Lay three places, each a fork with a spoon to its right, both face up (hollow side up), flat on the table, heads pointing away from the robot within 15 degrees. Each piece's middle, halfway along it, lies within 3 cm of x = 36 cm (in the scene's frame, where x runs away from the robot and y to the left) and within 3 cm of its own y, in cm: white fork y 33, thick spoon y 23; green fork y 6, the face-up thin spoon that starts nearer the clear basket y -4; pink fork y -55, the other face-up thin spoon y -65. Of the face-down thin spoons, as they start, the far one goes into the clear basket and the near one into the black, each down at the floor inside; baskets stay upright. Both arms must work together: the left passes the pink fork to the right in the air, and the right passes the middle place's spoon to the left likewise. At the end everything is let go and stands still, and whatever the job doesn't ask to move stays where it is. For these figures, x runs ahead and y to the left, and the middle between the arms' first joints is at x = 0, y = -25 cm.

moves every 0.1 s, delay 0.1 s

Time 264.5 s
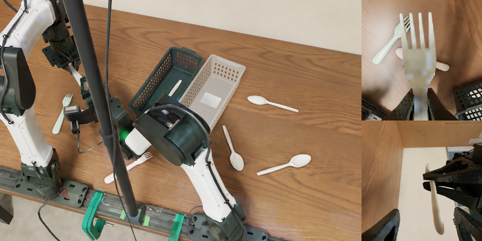C557 R440706408441502581500400503058 L427704424503600498580499560013

R523479464 L494500508
R522483467 L494501510
R515489479487500520500 L487505516500503501490
R509493489474500538500 L480509519499505501490
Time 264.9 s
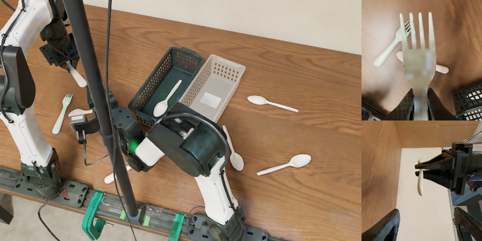C557 R445702400441500580503400502058 L425703426503600499580498561013

R506496494463500554500 L473512520499509501490
R504496494457499562500 L472513521500512501490
R504496494454498566500 L471514521501515501490
R504496494453498568500 L471514521501516501490
